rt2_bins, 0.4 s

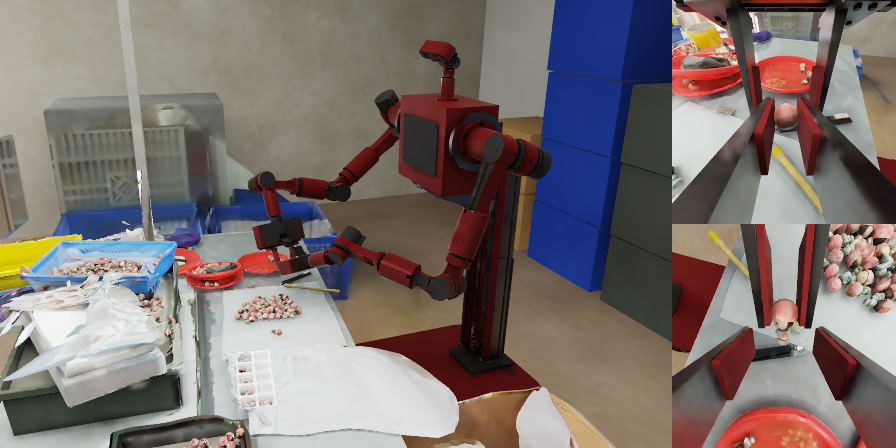R 526 -61 72, -10 40 -91, 97 26 1, 49. L 519 -33 81, 23 -87 -43, -97 -25 -1, 16. Camera 989 1676 868, -32 -88 -34, -94 34 0

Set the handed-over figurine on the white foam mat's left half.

0 133 100 131 124 132 125 118 134 178 136 127 128 140 253
